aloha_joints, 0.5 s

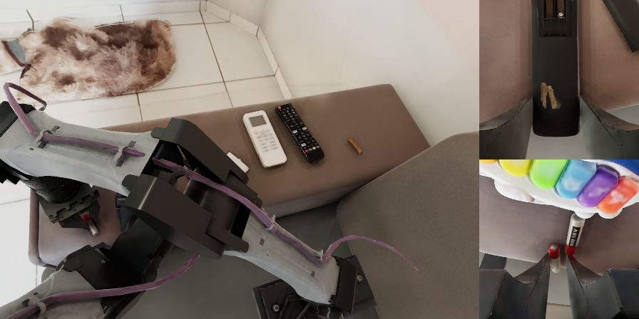R joints 54 145 125 -72 -1 34, 244 150 13, -3 -1 -100, 35 -94 0, 17. L joints -55 83 24 8 -29 -31, 222 33 19, 72 -17 -67, -22 -98 1, 46. Camera 55 1 586, 38 -26 -89, -29 -95 16
[-0.953, 1.443, 0.426, 0.131, -0.508, -0.550, 0.53, 0.951, 2.532, 2.183, -1.249, -0.018, 0.591, 0.19]

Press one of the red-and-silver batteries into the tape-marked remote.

[-0.955, 1.448, 0.418, 0.144, -0.508, -0.548, 0.00, 0.951, 2.510, 2.165, -1.236, -0.001, 0.591, 0.20]
